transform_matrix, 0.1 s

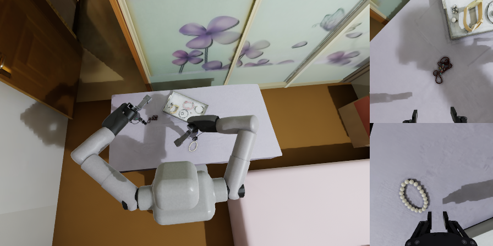R 349 -91 45, 0 1 -100, 88 47 0, 22. L 493 261 116, 15 2 -99, -65 -75 -11, 69. Camera 44 -22 1285, 32 -2 -95, -9 -100 -1
right matrix: -0.473 0.881 -0.004 0.349 0.881 0.473 0.010 -0.091 0.011 0.002 -1.000 0.045; gripper: 0.022
left matrix: 0.747 -0.646 0.155 0.493 -0.656 -0.755 0.016 0.261 0.107 -0.113 -0.988 0.116; gripper: 0.069

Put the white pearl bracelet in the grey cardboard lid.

right matrix: -0.518 0.856 -0.003 0.340 0.856 0.518 0.003 -0.091 0.004 -0.001 -1.000 0.042; gripper: 0.023
left gripper: 0.070
